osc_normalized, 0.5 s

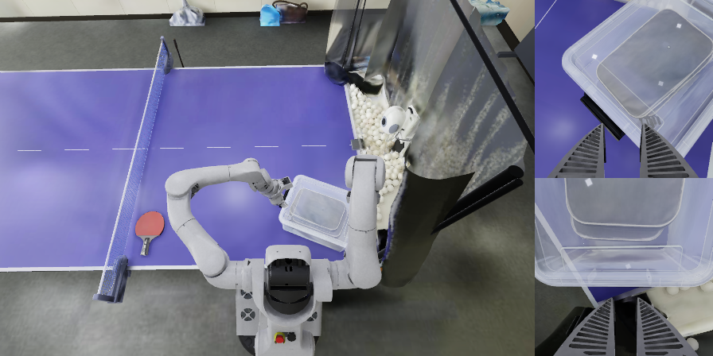R 318 -418 211, -15 -21 -97, 91 -40 -5, 30. L 417 -17 218, 13 -32 -94, -92 -39 0, 52. Camera -145 45 1517, 47 1 -88, 0 -100 -2

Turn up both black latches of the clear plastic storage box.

[0.006, -0.003, 0.018, 0.098, 0.223, -0.055, -0.13, 0.171, 0.074, -0.030, -0.077, -0.226, -0.478, 0.48]
